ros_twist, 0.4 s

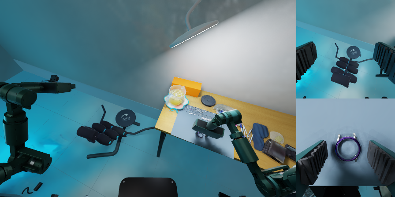R 426 -351 28, 21 -8 -97, -42 -91 -2, 54. L 551 449 340, 74 -2 -67, -3 -100 0, 80. Base. Camera 59 1 830, 64 0 -77, 0 -100 0

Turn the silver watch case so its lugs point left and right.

right_twist: {linear: {x: 0.004, y: 0.001, z: -0.018}, angular: {x: 0.00, y: 0.00, z: 0.09}}
right_gripper: {position: 0.053}
left_twist: {linear: {x: 0.000, y: 0.000, z: 0.000}, angular: {x: 0.00, y: 0.00, z: 0.00}}
left_gripper: {position: 0.080}
cmd_vel: {linear: {x: 0.000, y: 0.000}, angular: {z: 0.000}}
